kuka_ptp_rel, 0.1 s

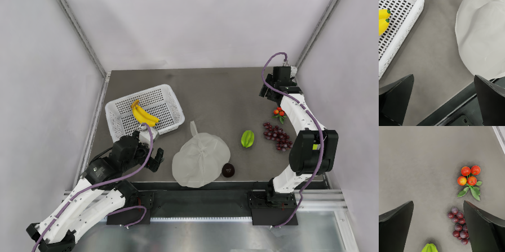R joints 0 93 76 -27 17 19, 437 -347 174, 67 -30 -68, -44 -90 -4, 72. L joints -41 30 41 -47 -2 -1, 155 185 187, 64 -49 -60, -61 -79 0, 87. Camera -163 18 963, 49 3 -87, 0 -100 -3

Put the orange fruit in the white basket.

R: PTP_REL {A1 -0.79, A2 0.45, A3 -0.20, A4 0.58, A5 0.00, A6 -0.17}
R: GRIP(71.2)
